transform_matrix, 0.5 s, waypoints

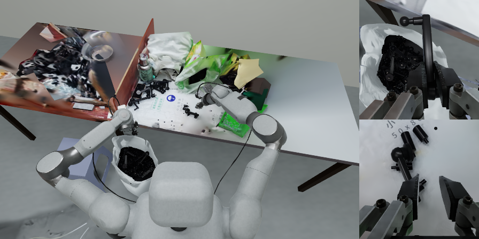R 718 -105 92, 38 29 -88, 71 -70 7, 26. L 558 294 43, 32 4 -95, 29 -95 6, 10. Camera -118 8 1173, 56 0 -83, 3 -100 2
right matrix: 0.600 0.707 0.375 0.718 0.649 -0.704 0.288 -0.105 0.468 0.071 -0.881 0.092; gripper: 0.026
left matrix: 0.901 0.292 0.321 0.558 0.295 -0.955 0.039 0.294 0.318 0.060 -0.946 0.043; gripper: 0.010

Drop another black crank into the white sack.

right matrix: 0.417 0.851 0.318 0.727 0.797 -0.511 0.322 -0.057 0.436 0.119 -0.892 0.089; gripper: 0.027
left matrix: 0.915 0.285 0.286 0.515 0.272 -0.959 0.084 0.330 0.298 0.001 -0.955 -0.056; gripper: 0.000
